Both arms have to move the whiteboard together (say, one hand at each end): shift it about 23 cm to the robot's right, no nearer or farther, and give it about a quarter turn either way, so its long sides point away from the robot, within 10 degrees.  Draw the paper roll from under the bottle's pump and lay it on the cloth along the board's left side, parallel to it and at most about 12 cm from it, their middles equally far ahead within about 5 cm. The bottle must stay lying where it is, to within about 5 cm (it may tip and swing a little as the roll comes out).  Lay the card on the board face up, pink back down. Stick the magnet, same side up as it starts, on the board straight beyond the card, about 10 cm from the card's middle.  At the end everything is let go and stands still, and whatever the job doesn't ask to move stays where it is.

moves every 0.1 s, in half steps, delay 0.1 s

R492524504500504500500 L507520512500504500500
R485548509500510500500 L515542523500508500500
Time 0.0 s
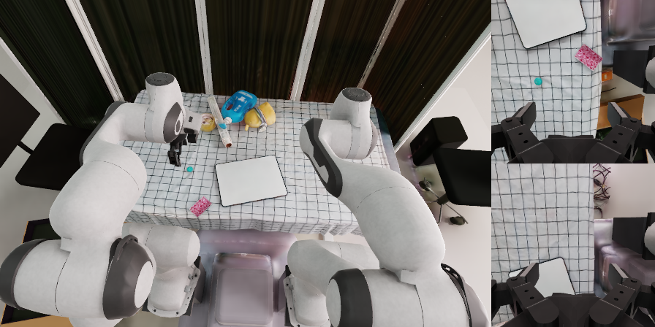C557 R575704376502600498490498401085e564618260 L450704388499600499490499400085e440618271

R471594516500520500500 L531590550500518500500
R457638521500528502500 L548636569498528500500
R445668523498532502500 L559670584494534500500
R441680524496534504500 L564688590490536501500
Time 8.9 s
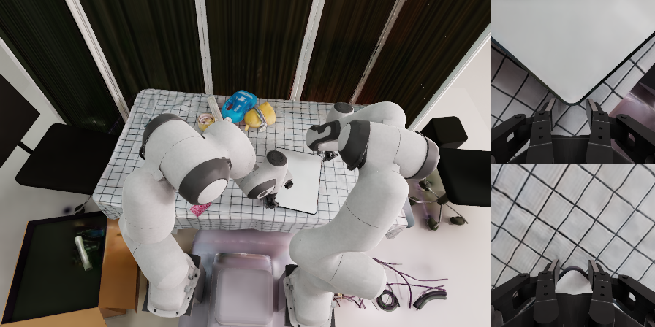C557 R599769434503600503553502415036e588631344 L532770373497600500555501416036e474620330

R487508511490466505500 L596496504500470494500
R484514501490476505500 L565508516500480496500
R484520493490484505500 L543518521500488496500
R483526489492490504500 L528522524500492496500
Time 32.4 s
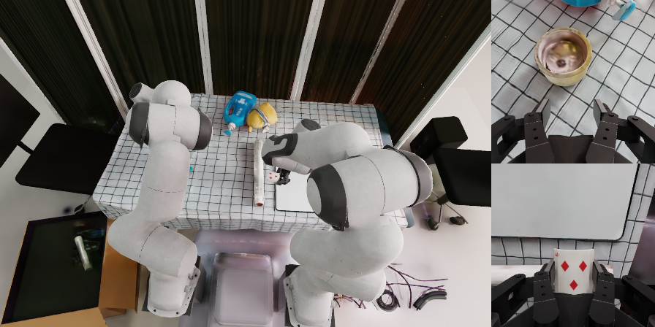C557 R546753393485599497498497400043e561612310 L435764471539589522549500413052e457643369

R642552499506504474490 L511566519496496504500
R627560506507504488490 L517560519
R603568510506504496490 L515550517
R581574513506504500490 L511540515
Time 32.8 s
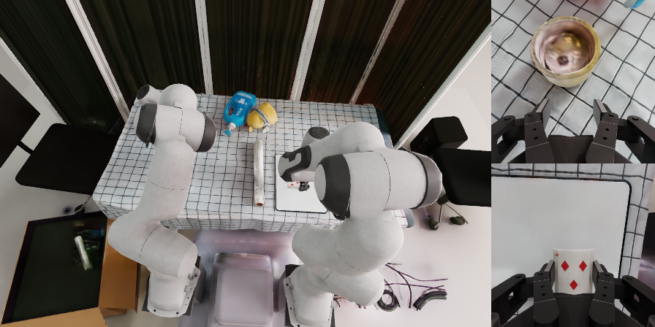C557 R570760390502600498497498400043e566613313 L437770473536591520549500413052e459648372

R541570517504504504490 L505534512
R511566521506502504490 L503528510500494496500
R494546528506502504490 L502526508500494496500
R486530535506502502490 L502526508500494496500
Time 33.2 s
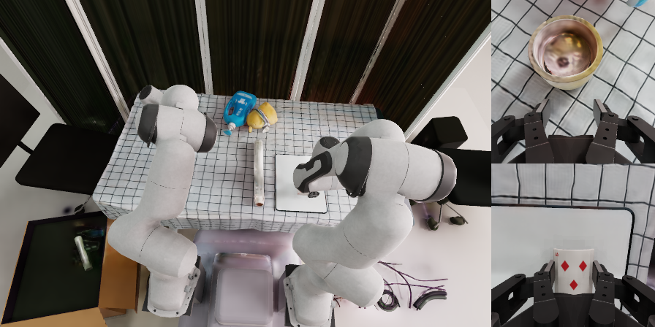C557 R579770387501600497497497400043e578616322 L438772474536591520549500413052e459650373

R486518537508502501490 L502526506
R490512537508502500490 L502520506
R492506535508502500490 L502512504
R492504533508502500490 L500502504
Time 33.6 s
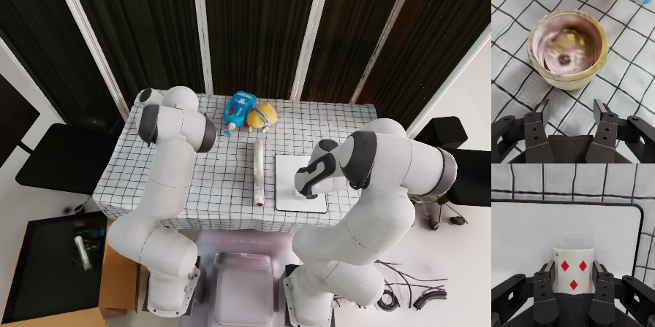C557 R578774388500600497497497400043e581618326 L438775474537591521551499414052e458652374

R492500533508502500490 L500494502
R492500531508502500490 L500492500
R494500530508502500490 L500492498
R494500530508502500490 L500494496
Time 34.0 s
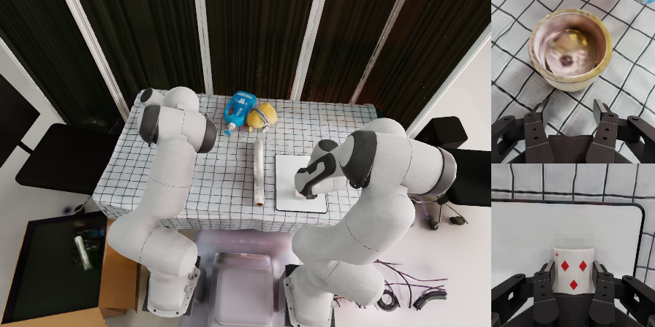C557 R578774388500600497497497400043e582619327 L438776475537591521551499414052e459653375

R494500526506502500490 L500494496
R495502518 L500494496
R497502510 L500494496
L500494496
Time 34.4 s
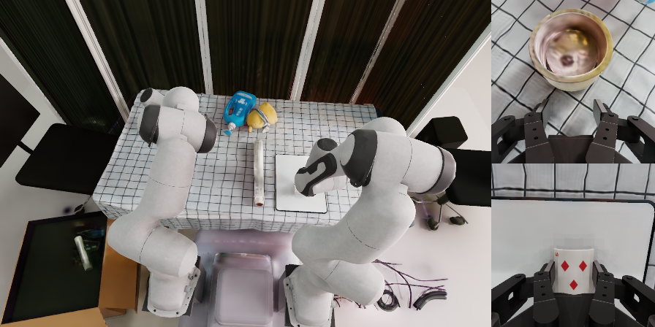C557 R577774392501600500496500400043e582619328 L438776475537591521551499414052e459653375

L502494496
L502494496
R502496496 L502494496
R502496498 L502496496
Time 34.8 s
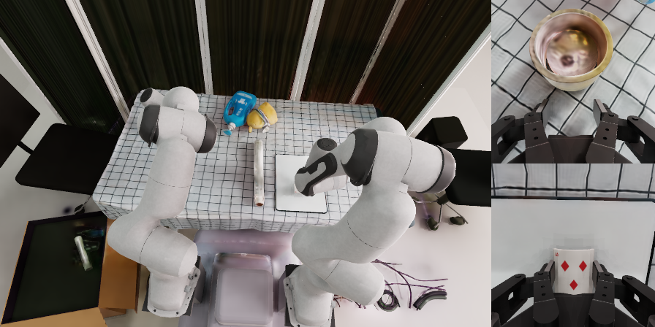C557 R577775392500600500496500400043e583620328 L438775475537591521551499414052e459652375

R502496498 L502496494
R502496498 L500498494
R500496496 L500500492
R502496498 L500500492
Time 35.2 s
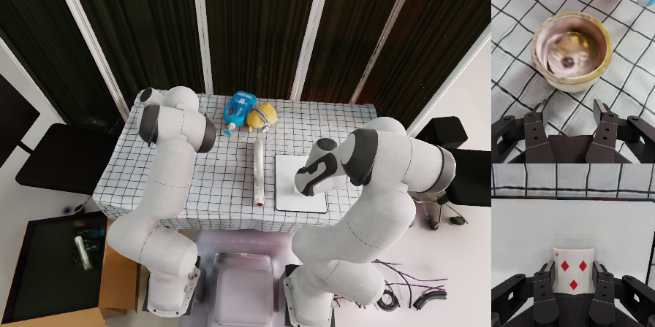C557 R577775392500600500496500400043e583620328 L438775476537591521551499414052e458652375

R502496498 L500502494
R502496498
R502496496
R502496496
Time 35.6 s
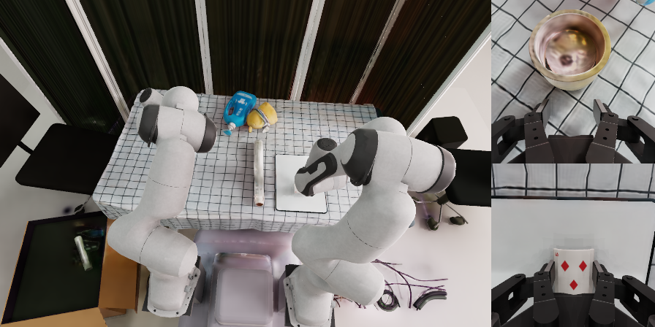C557 R577775392500600500496500400043e583620328 L438775475537591521552499414052e458652375

R500496496
R502498496 L510500507
R500502496 L521500515
R500500496500500498517 L527500520
R500500496500500500517 L532500526
R500500496500500500532 L532502528
R500498496500500500522 L528504528
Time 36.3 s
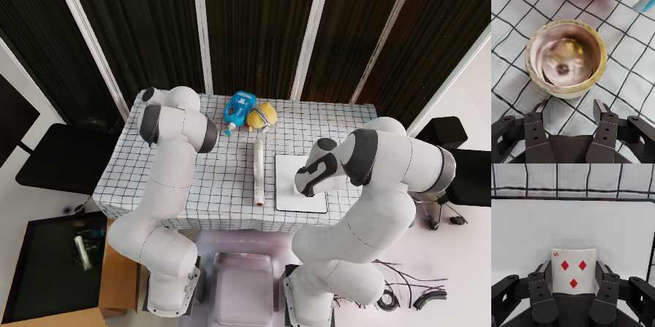C557 R577774392501600500496500400057e583620328 L441774476538590521551499414052e459652374

R500486496500500500515 L524508529
R500474496500500500506 L522510529
R502442496 L522512529
R503412492 L522514529
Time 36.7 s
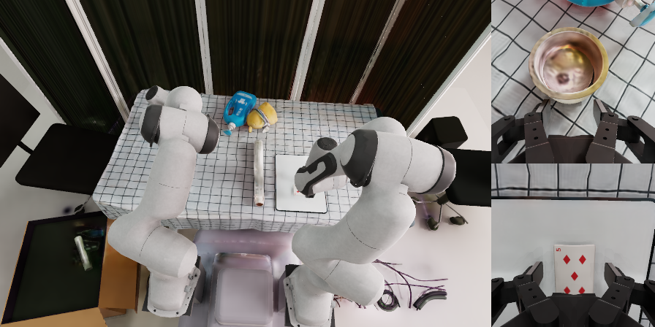C557 R577773393500600501495501400075e581618326 L445773478538590521551498414052e460652374

R525396486498496496510 L518516527
R547388479498496494510 L514518525
R578398469498496494509 L505518524
R600410464 L501520522
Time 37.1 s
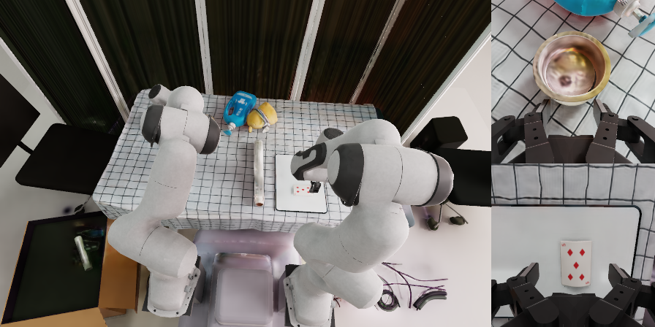C557 R580760393500600500495500400085e571613315 L448772479539590521551498414052e461652374

R614422463 L489512515
R620430464 L478502507
R618434467 L461486492498502506500
R614434471500498506500 L447468479499502508500
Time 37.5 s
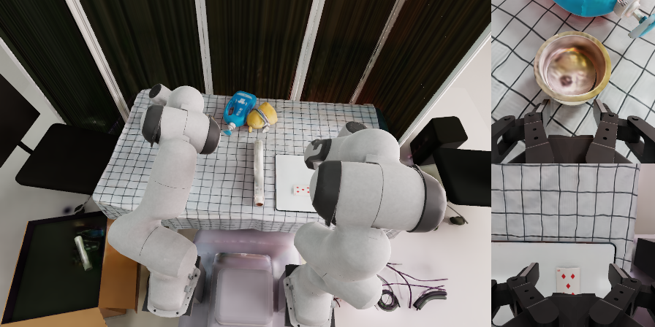C557 R598747388504600500495500400085e561611304 L448772479538590521551499414052e461651374

R613432477500498508500 L454464437497514514533
R611428483500498508500 L472466398493526520533
R613426485500498508500 L493474360492540529532
R615426485500496506500 L510480339492548535520
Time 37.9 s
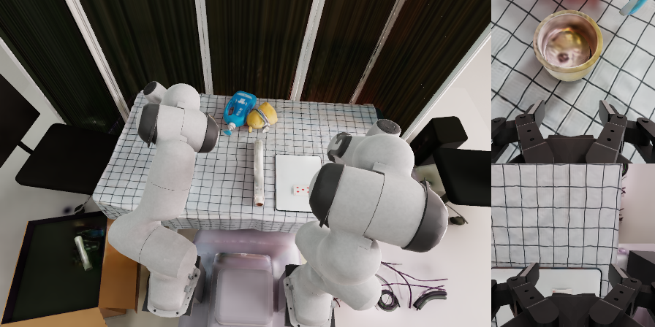C557 R616738382504600500494501400085e560611299 L440768472532593516544500410071e461646370

R582448493498496506500 L517484331492552537508
R548472497496494504500 L519486326492554539500
R516490503496494504500 L513486327492554537500
R500502506496492504500 L509486331494554536500
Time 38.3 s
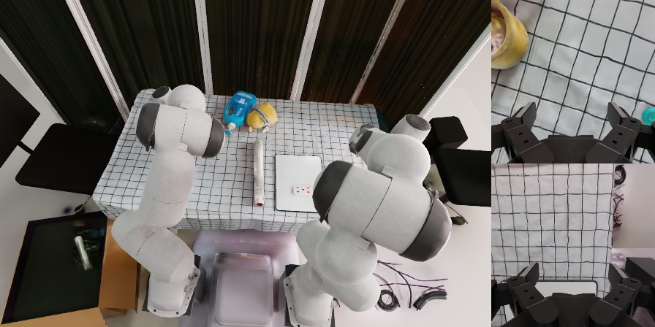C557 R629729380503600502493502400085e561611298 L443767448516599504520501402085e466635358

R496504506496492504500 L505496349496542528500
R496504506496492504500 L502508368497532520500
R499502508496494504500 L496522402501518510500
R501502510 L490534431502510506500
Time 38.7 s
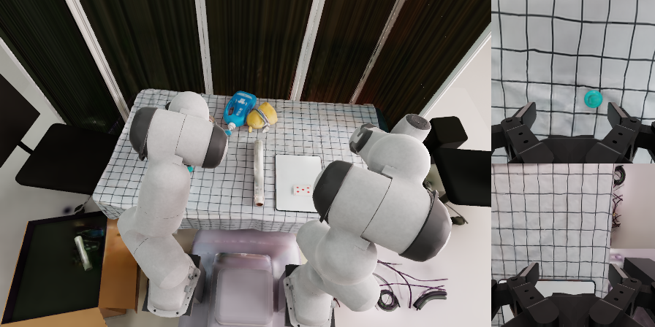C557 R629729380502600501495501400085e561611298 L445768426502600499499499400085e468626347

R501504510 L488538465502506502500
R502506508 L491540491
R500506504 L495532510
L491526521
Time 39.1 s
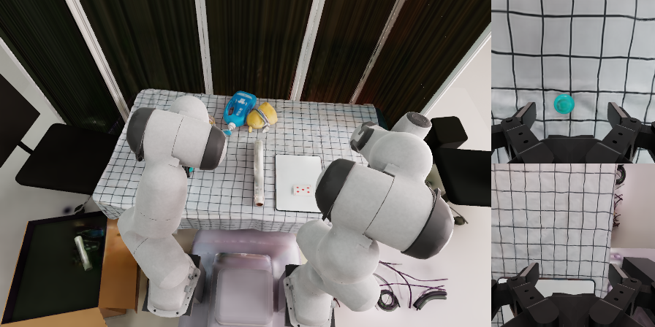C557 R629730381501600500496500400085e562611299 L444773416501600498496498400085e467625345

L487524523
L487524523
R500496498 L487522523504500506500
R500496498 L485522523502500506500
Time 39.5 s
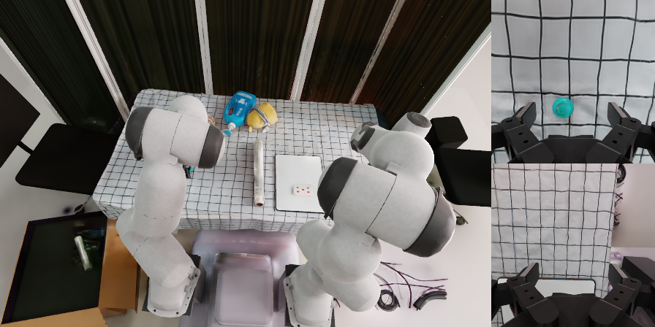C557 R629730381500600500496500400085e563611300 L445775416502600498496498400085e466625346

R500496498 L485520523502500506500
R500496498 L485520521
R500496498 L485518523
R500496496 L485518523
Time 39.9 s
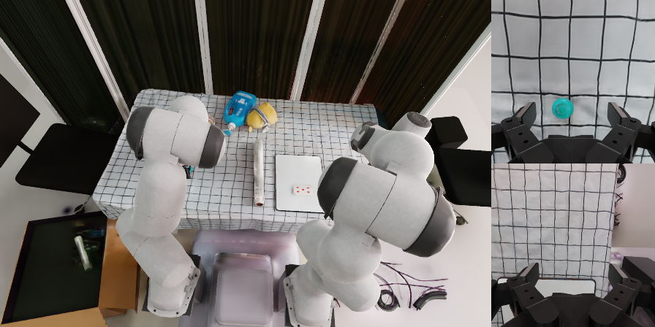C557 R629730381500600500496500400085e563611300 L445775416502600498496499400085e466626347

R500498496 L487516521
R500498496 L491514519
R500498496 L495510512
R500498496 L498504506
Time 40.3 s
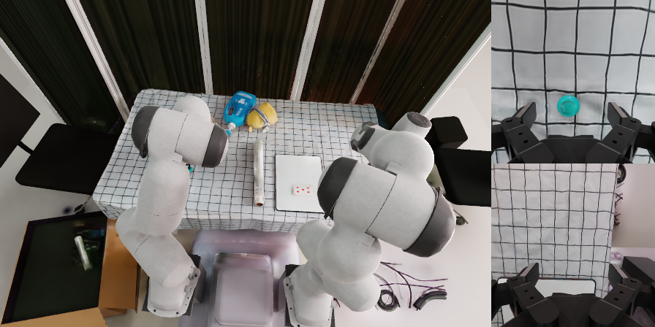C557 R629730381500600500496500400085e563611300 L443777419500600499496499400085e468628349

R500498496
L502494498
R500500496 L502492498
R500502496 L502492498
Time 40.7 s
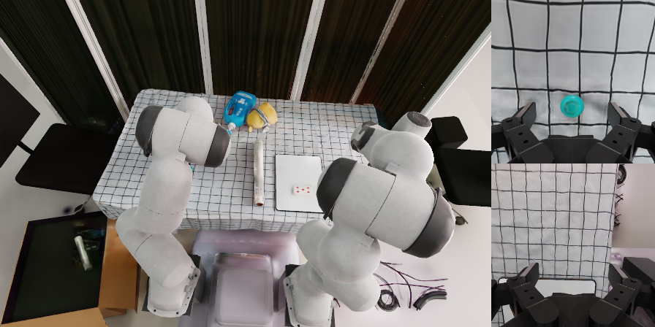C557 R629729381501600500496500400085e563611299 L443778419499600499496499400085e469629350

R498502496 L502492498
R498504496 L504492498
R498502496 L504492498
L504492498
L504492498
L504492496
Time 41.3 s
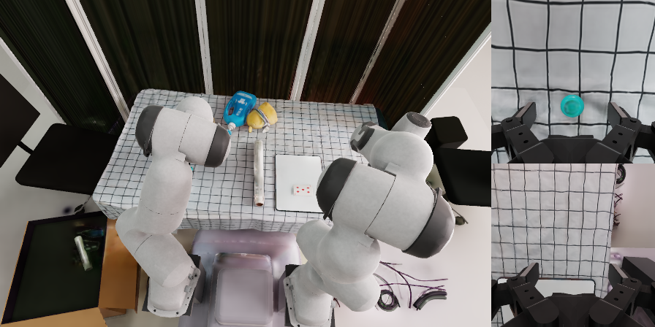C557 R629730381501600500496500400085e563611299 L443778419499600499496499400085e469629350

L502494496
L502496494
L500498492
L500500492
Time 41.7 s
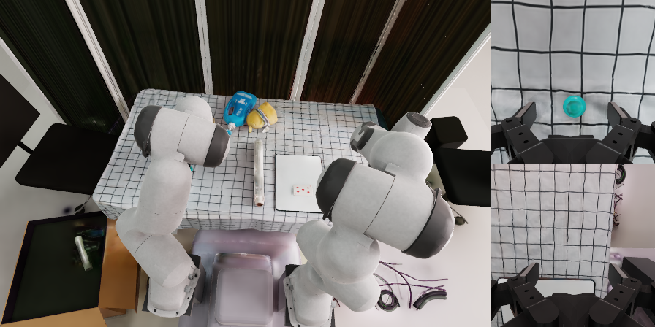C557 R629730381501600500496500400085e563611299 L443777420500600500496500400085e469628350

L498500492
L498500496
hold
hold
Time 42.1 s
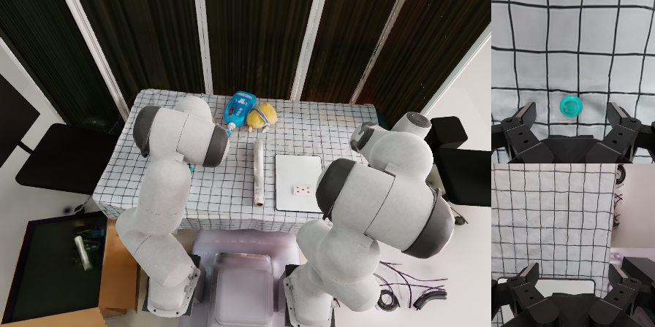C557 R629730381501600500496500400085e563611299 L443777419500600499496499400085e468628349

hold
hold
L500498500500502500479
L500498500500502500479
L500498500500500500464
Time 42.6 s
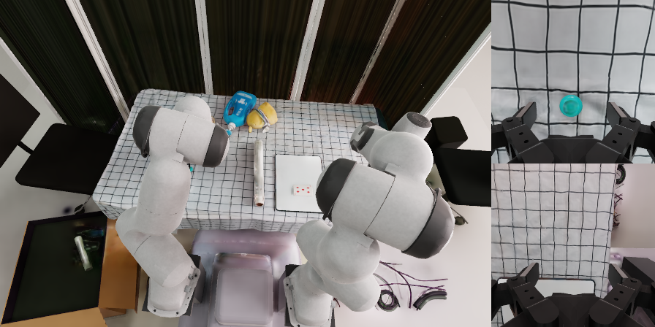C557 R629730381501600500496500400085e563611299 L443777419500600500496500400077e468628349

L500498500500500500479
L500498500500500500470
L500498498500500500485
L500498498500500500471
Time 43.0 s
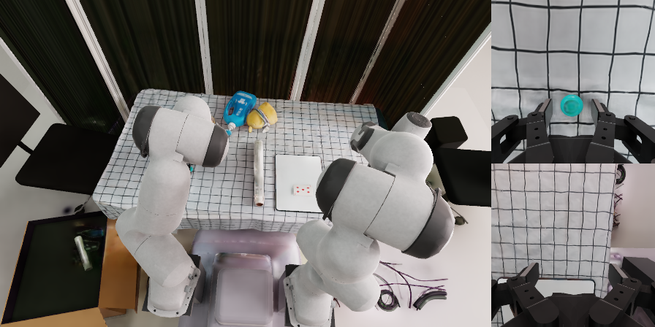C557 R629730381501600500496500400085e563611299 L443777419500600500496500400041e468628349

L500500498500500500484
L500500498500500500484
L500500498500500502491
L504492500498500502473
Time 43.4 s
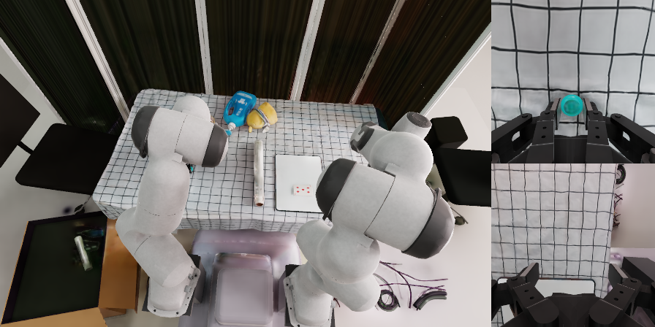C557 R629730381501600500496500400085e563611299 L443777419501600500496500400027e468627349

L510480503500500502473
L539452512500500500473
L569428516
L616426527500502498490
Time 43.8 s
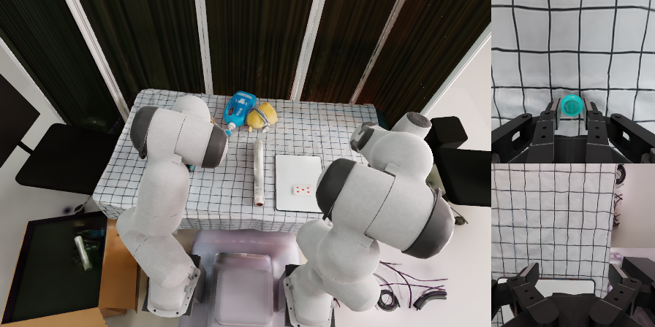C557 R629730381501600500496500400085e563611299 L444774420499600500494499400027e468626347

L648434535500504496490
L673452543500506498490
L678464551500508500490
L680474553500508502490
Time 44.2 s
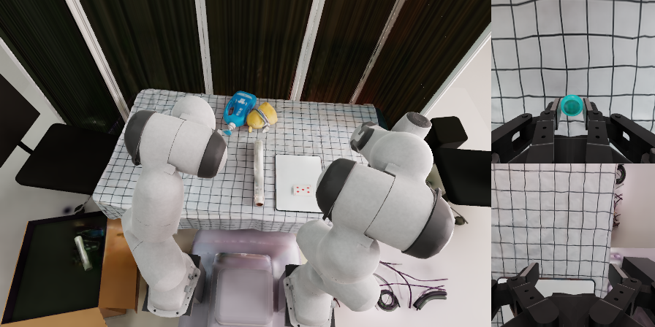C557 R629730381501600500496500400085e563611299 L465763424502600500490500401027e468622339

L680482551498508504490
L677490541498508506490
L674500533499510508490
L675510517501510510490
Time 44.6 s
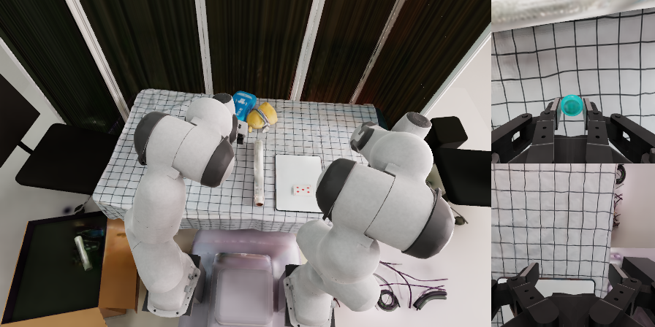C557 R629730381501600500496500400085e563611299 L492756428504600500484501401027e473623336

L677516503501510510490
L679520485499510510490
L683522473499510510490
L680522467500510508490
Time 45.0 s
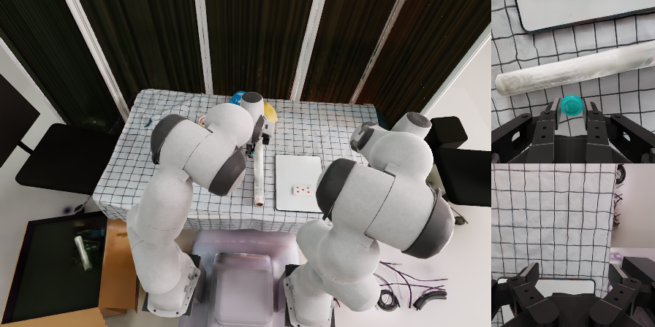C557 R629730381501600500496500400085e563611299 L518754426504600500477501403027e480626335

L680524465500510508490
L668534469500508508490
L659542478500506508490
L644556493500502508490
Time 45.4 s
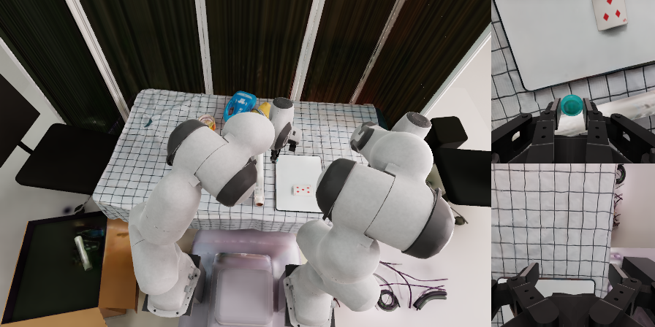C557 R629730381501600500496500400085e563611299 L543753418503600500470501405027e488630333

L634566504500500508490
L629574510500498508490
L629578512500498506490
L611580511498496506490
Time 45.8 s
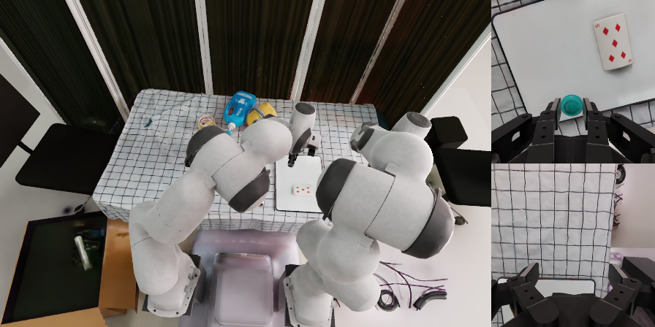C557 R629730381501600500496500400085e563611299 L561757416502600500469501405027e496637334

L593580510498496504490
L563580510
L541580507
L526574504
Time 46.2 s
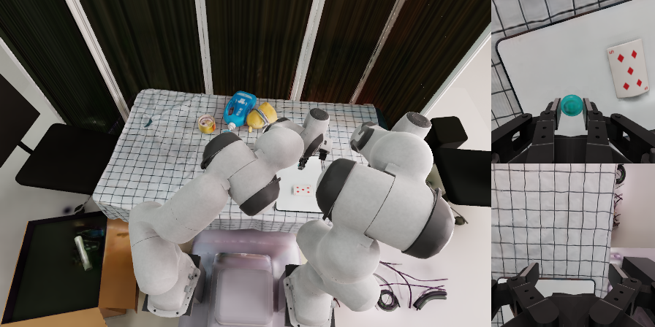C557 R629730381501600500496500400085e563611299 L572763417500600501468501405027e503646336

L522568501496496500490
L524558501
L526552498
L528550498
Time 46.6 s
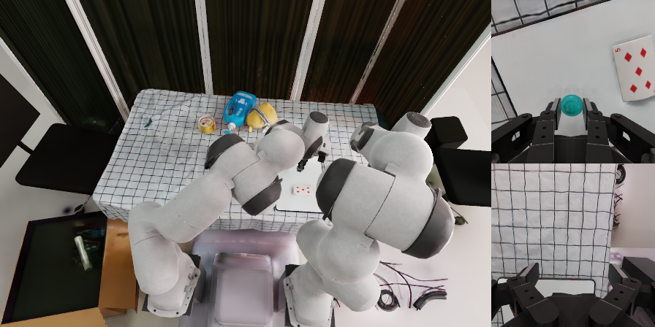C557 R629730381501600500496500400085e563611299 L571768418499600500468500405027e504649337

L528550498
L530548498
L530546500
L530540500500496496528
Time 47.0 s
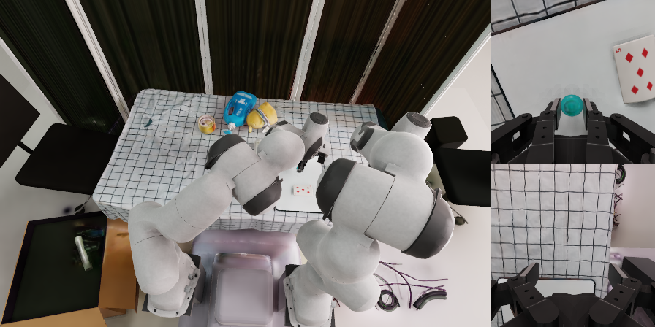C557 R629730381501600500496500400085e563611299 L571769417499600500468500405027e505650338

L528536500500496496528
L528532500498496496533
L526528498498496496526
L526512498498496498514
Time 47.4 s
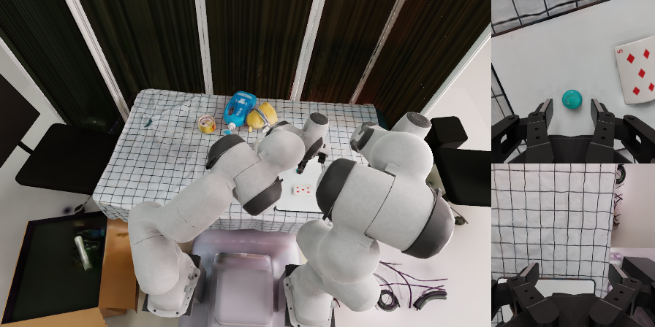C557 R629730381501600500496500400085e563611299 L572769418499600501468500405052e505650338

L526496496
L518462495498494498500
L510432493496494498500
L472422494496492500525
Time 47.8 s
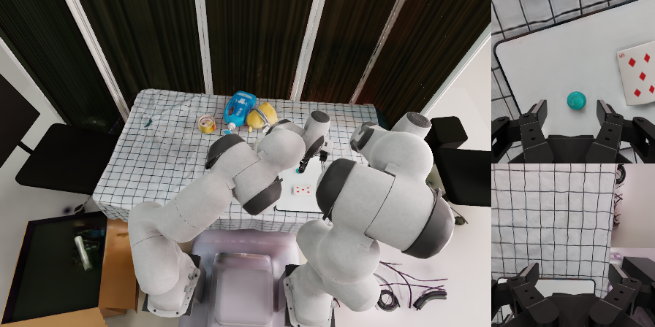C557 R629730381501600500496500400085e563611299 L574766419500600501468501405060e504649338

L440422496496492502525
L391446495496488502524
L355468491496486502512
L331484489494486502500
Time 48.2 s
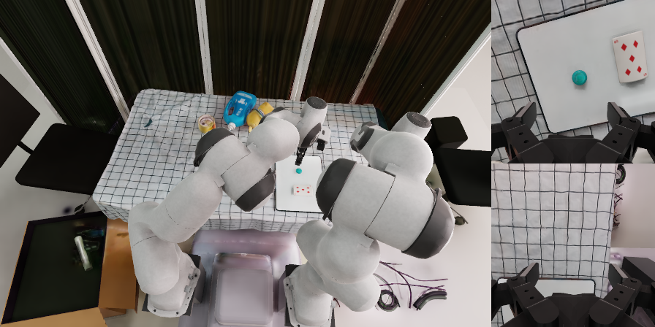C557 R629730381501600500496500400085e563611299 L565752422500600502472502404085e497640336

L323490491496488500500
L325488491498490498500
L329486493498490496500
L333482494500490496500
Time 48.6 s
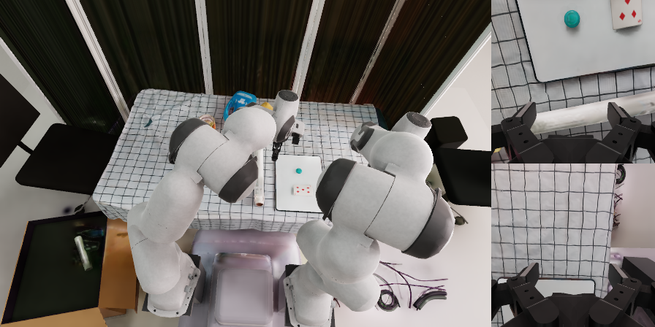C557 R629730381501600500496500400085e563611299 L538749425499600500479500402085e486629335

L335480496500490496500
L336478498500490498500
L338478500500490498500
L392486499502494496500
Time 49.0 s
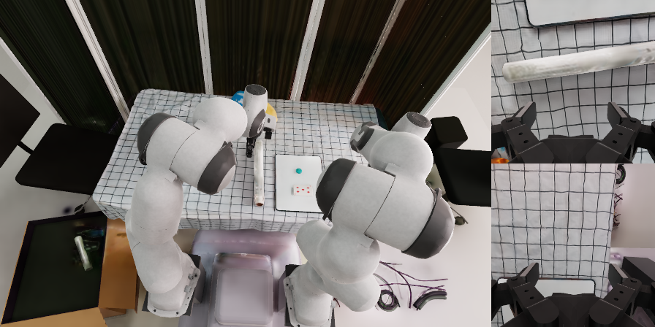C557 R629730381501600500496500400085e563611299 L510745426498600499485499401085e473621333

L448494495
L494500492
L516506493
L520510499
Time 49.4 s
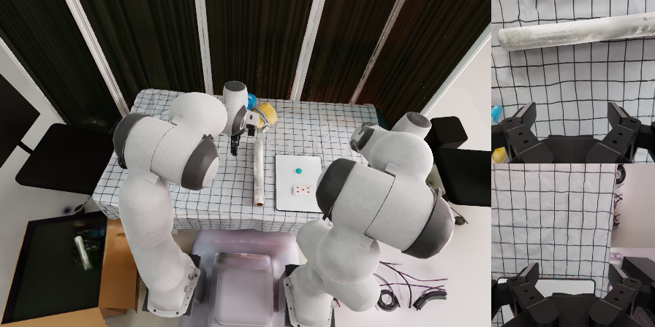C557 R629730381501600500496500400085e563611299 L498743426501600499488499401085e464618332

L516510501
L508508503
L500506506
L496506506
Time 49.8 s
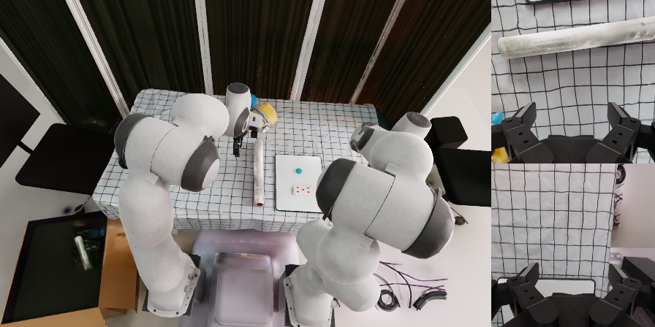C557 R629730381501600500496500400085e563611299 L501743425501600500486500401085e465618331

L496506506
L496506506
L496506506
L496504506
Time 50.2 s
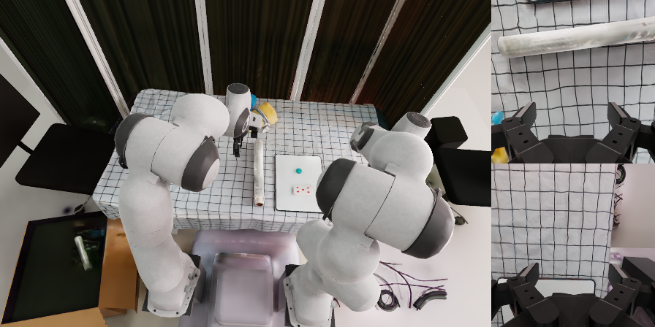C557 R629730381501600500496500400085e563611299 L501744425501600500486500401085e465618332

L496502506
L498498506
L500496504
L502496504
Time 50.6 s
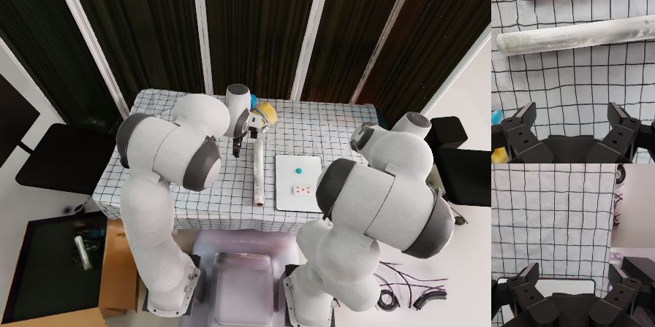C557 R629730381501600500496500400085e563611299 L500744425500600500487500401085e466618332

L502496502
hold
hold
hold
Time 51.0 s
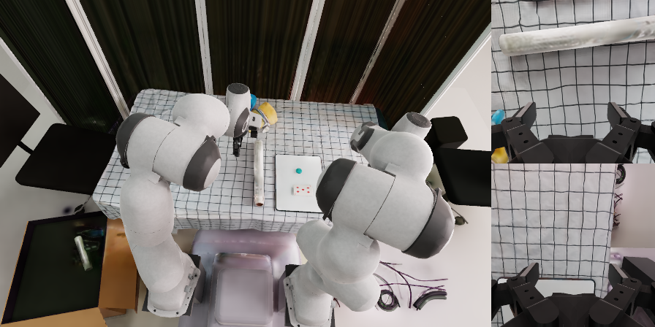C557 R629730381501600500496500400085e563611299 L500744426501600500487500401085e466618332

hold
hold
hold
hold
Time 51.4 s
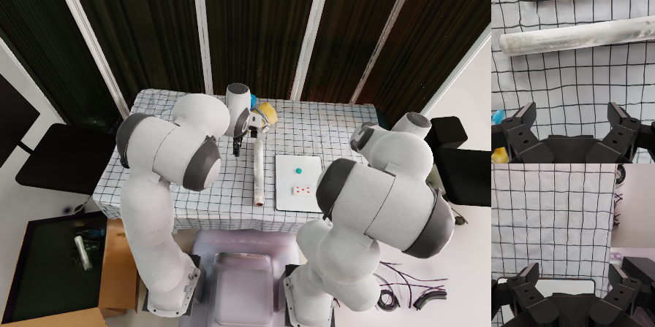C557 R629730381501600500496500400085e563611299 L500744426501600500487500401085e466618332

hold
hold
hold
hold
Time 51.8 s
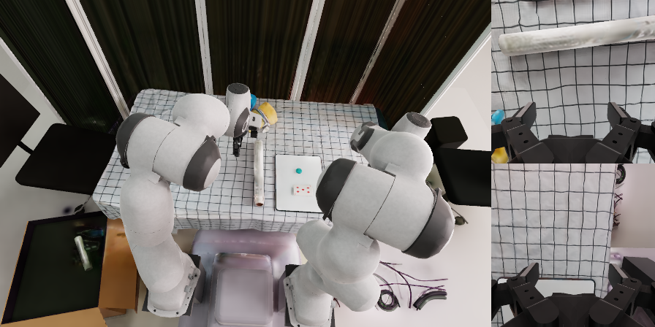C557 R629730381501600500496500400085e563611299 L500744426500600500487500401085e466618332

hold
hold
hold
